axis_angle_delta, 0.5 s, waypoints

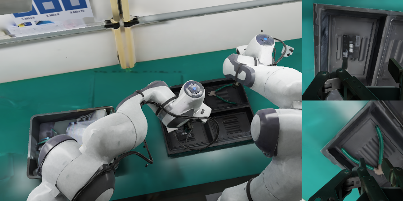R 537 -489 137, 2 0 -100, -71 70 -2, 32. L 392 -186 146, 4 -1 -100, 99 9 4, 69. Camera 2 30 1260, 42 -8 -90, -18 -98 0

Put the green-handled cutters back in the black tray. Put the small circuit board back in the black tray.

right position: -1.0 -0.6 1.5; rotation: -0.19 0.44 0.88 2.4; gripper: 3.2
left position: -1.7 2.1 1.0; rotation: 0.17 0.85 -0.50 2.4; gripper: 6.8
